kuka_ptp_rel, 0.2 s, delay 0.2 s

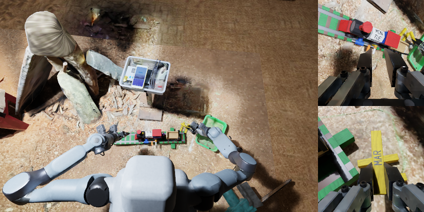R joints -28 38 -45 64 40 4 -30, 480 -252 82, 37 56 -74, 85 -53 2, 15. L joints 123 -4 -67 -137 -146 11 -40, 331 190 368, 37 -39 -84, 33 -79 52, 17. Camera 25 -30 1568, 40 1 -92, 3 -100 0

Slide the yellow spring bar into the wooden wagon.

R: PTP_REL {A1 1.28, A2 -1.68, A3 0.08, A4 1.89, A5 -0.19, A6 -0.60, A7 -2.12}
R: GRIP(0.0)
L: PTP_REL {A1 1.49, A2 8.53, A3 -1.46, A4 0.36, A5 -3.20, A6 -5.06, A7 0.39}
L: GRIP(16.7)
